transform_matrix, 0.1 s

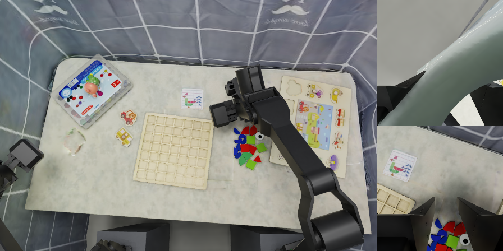R 425 -102 69, 41 12 -90, 30 -96 0, 34. L 209 465 167, 23 26 -94, 75 -67 0, 60. Camera 123 18 851, 30 3 -95, 1 -100 -3
right matrix: 0.864 0.295 0.408 0.425 0.268 -0.955 0.124 -0.102 0.426 0.002 -0.905 0.069; gripper: 0.034
left matrix: 0.624 0.746 0.231 0.209 0.701 -0.666 0.256 0.465 0.345 0.003 -0.939 0.167; gripper: 0.060

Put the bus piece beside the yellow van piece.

right matrix: 0.900 0.135 0.415 0.396 0.123 -0.991 0.056 -0.180 0.419 0.000 -0.908 0.061; gripper: 0.035
left matrix: 0.624 0.746 0.231 0.209 0.701 -0.666 0.256 0.465 0.345 0.002 -0.939 0.167
